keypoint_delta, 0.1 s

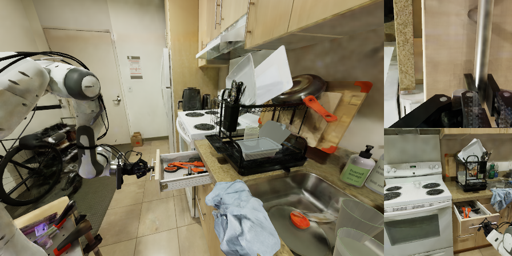R -247 498 638, 96 19 20, -18 98 -5, 13. Camera 411, 0 35 94, 100 1 0

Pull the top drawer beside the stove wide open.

R472496493496518502500493504
